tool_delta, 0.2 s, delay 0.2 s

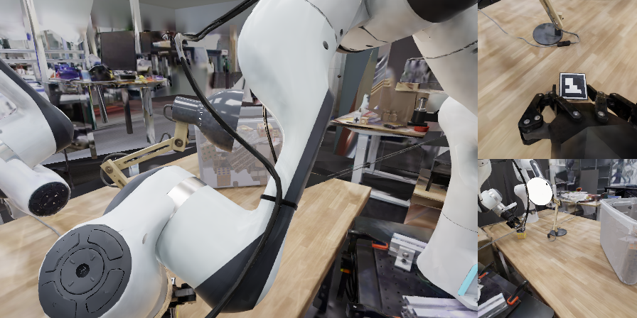R -143 418 367, -9 78 61, 99 0 15, 74. Camera 505, 0 35 94, 100 -1 0

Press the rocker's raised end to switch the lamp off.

R502500497499500501504
